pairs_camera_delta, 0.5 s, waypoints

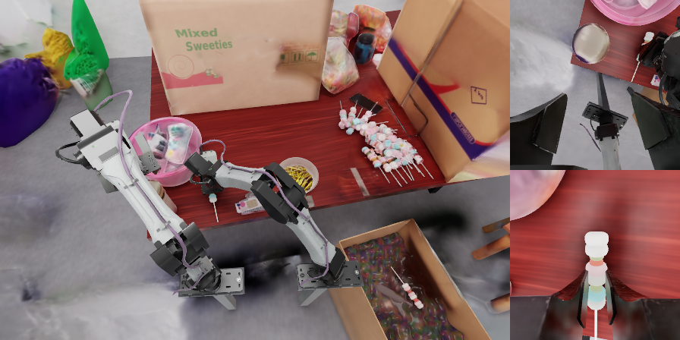R -171 75 1062, -21 7 97, 96 -18 22, 21. L -323 21 746, -20 11 97, 87 -45 23, 87. Camera 1618, -3 -53 -84

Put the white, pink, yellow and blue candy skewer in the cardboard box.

R: position x=+18 y=-6 z=-51 rotation rx=-0.2 ry=+0.0 rz=-0.5 grip=-2
